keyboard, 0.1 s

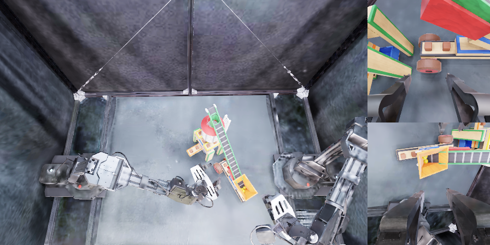R 268 834 61, -29 82 49, -42 -57 71, 30. L 115 995 193, 44 72 53, 51 29 -81, 58. Camera 1056, -2 92 40, 100 2 0

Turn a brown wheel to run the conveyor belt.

R> f8 x1
